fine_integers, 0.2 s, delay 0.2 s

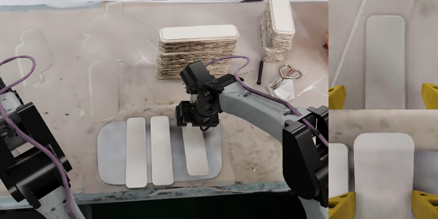R 430 64 60, 34 19 -92, 16 -98 -14, 57. L 353 565 55, 26 34 -90, 82 -57 2, 77. Camera -99 112 769, 63 4 -78, 6 -100 0
43005,6376,6015,-29197,-1993,-5286,5693,35332,56543,5495,-25695,-13440,-5894,7721

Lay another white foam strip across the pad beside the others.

43880,7128,5313,-29465,-965,-5657,5212,35331,56540,5516,-25694,-13439,-5901,7726
